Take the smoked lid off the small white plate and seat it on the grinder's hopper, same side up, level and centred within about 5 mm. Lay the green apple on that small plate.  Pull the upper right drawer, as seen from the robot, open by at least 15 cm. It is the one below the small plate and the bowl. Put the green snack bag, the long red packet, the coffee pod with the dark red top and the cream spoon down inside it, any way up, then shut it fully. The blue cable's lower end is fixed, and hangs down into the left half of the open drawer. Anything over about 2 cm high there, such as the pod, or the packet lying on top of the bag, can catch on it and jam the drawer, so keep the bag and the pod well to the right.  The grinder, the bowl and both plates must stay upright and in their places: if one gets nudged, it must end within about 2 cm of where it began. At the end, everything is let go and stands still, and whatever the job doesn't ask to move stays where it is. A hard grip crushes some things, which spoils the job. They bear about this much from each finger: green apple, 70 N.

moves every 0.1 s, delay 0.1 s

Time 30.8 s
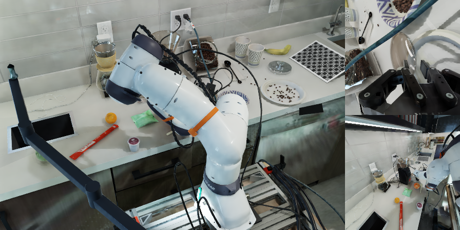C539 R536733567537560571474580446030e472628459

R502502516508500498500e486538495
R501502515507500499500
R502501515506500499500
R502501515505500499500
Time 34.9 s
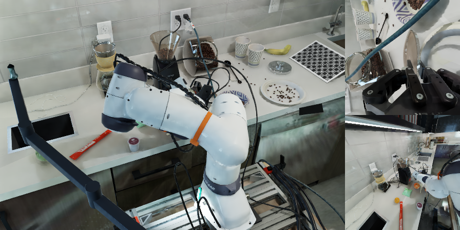C539 R536727572544544578479590462015e463647448

R500474507510501494485
R500479507508500495487e495528480
R501483508506500497488e497521488
R501486507505499498490
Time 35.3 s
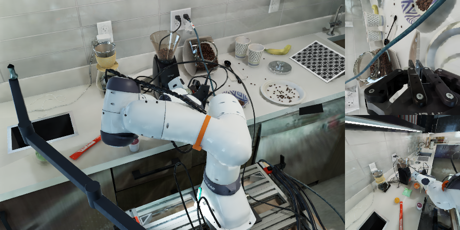C539 R535724572547537580481593468010e461653441

R501489507503499498490
R500490506503499498491
R500490507
R499490506e500502502
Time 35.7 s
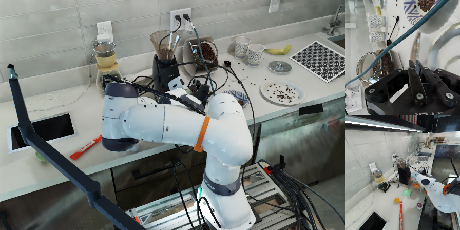C539 R536723572548536580482593469009e461656440

R499491506e500500502
R498493505
R498495504
R498497503
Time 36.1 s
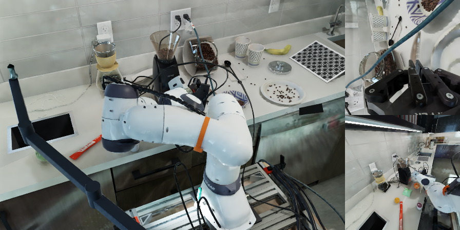C539 R536721573548534581483594470009e461656440

R499499502
hold
hold
R500503500
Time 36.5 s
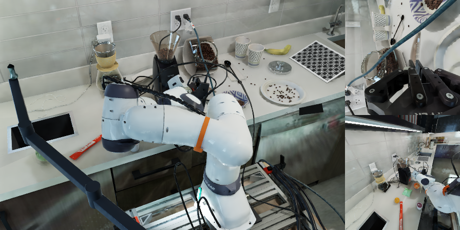C539 R535720574548533581484594471009e461656440

R500503500
R500502500
hold
hold
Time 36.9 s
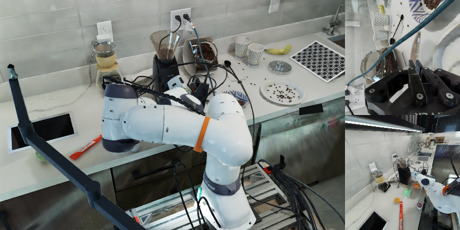C539 R535721574548534581484594471009e461656440

hold
hold
hold
hold
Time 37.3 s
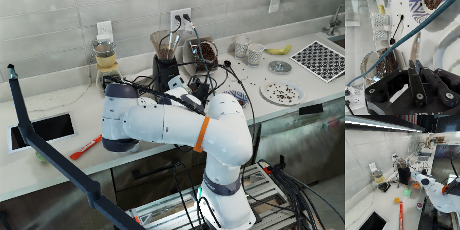C539 R535721574547534581483594471009e461656439

hold
R495498495
R490497490
R485494483
R480492476
R483491469
R488491465
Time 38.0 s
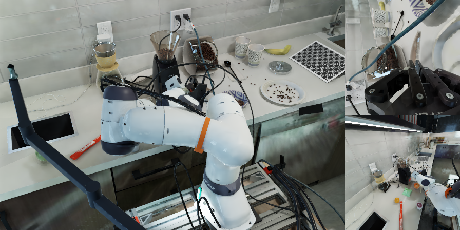C539 R529719571545532583484595472009e460656433

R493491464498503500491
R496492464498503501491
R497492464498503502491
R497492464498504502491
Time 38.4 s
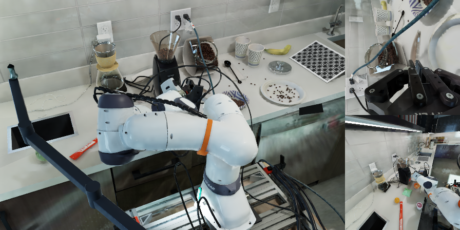C539 R527717565545532584486595472009e460655424

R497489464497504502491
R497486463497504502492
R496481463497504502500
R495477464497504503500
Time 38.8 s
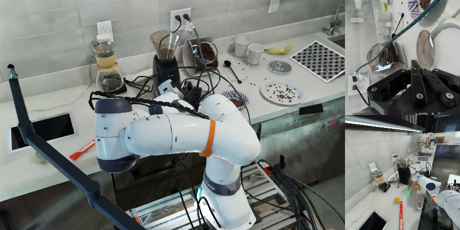C539 R525714557545532583485595472000e461652415

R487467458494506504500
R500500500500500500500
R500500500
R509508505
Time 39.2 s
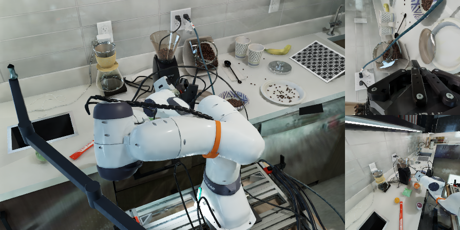C539 R520709553544533583485594471000e462648407

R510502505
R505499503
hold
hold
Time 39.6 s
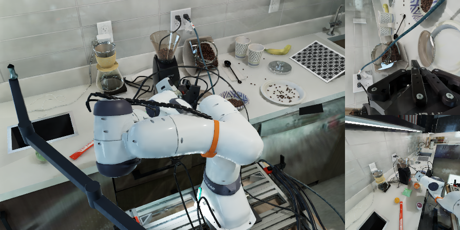C539 R523710554545532583485595471000e462649410

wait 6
Re501501497
R500500500e500500499
Re500500500
Re500499500
